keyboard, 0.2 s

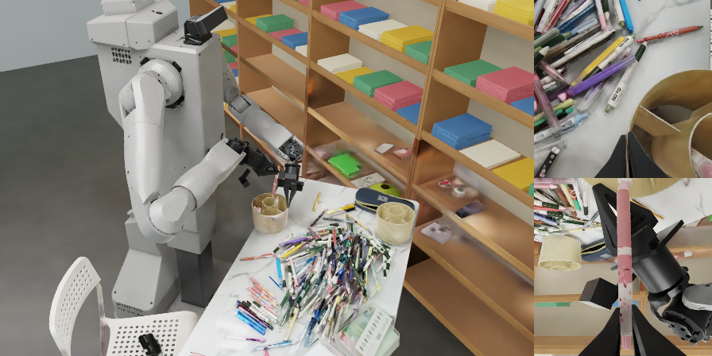R 31 1081 1624, 70 65 31, -40 0 92, 9. L 81 1231 1618, -12 70 -70, -99 -5 12, 2. Camera 1341, 0 56 83, 100 0 0

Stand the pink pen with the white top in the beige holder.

R> f8 w1 x9 L> x2
